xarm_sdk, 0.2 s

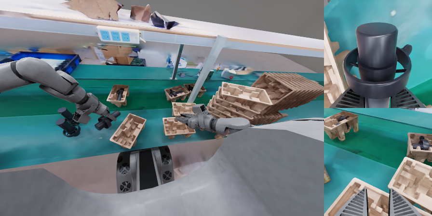R 211 -250 191, 68 29 -67, 39 -92 0, 39. L 298 204 136, 20 -23 -95, 63 77 -6, 49. Base. Head -14 51. Camera -110 11 704, 61 -23 -76, -21 -97 12
right.set_servo_cartesian([210.9, -250.1, 191.2, 179.9, -47.7, 22.9])
right.set_gripper_position(277)
left.set_servo_cartesian([298.2, 204.2, 135.7, -176.6, 17.4, 141.8])
left.set_gripper_position(344)
base.move(0.0, 0.0, 0.0)
head.move(-14.2, 50.7)

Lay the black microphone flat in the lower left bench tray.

right.set_servo_cartesian([210.9, -250.2, 191.1, 179.9, -47.7, 22.9])
right.set_gripper_position(273)
left.set_servo_cartesian([290.3, 194.0, 172.0, -175.7, 15.8, 147.0])
left.set_gripper_position(42)
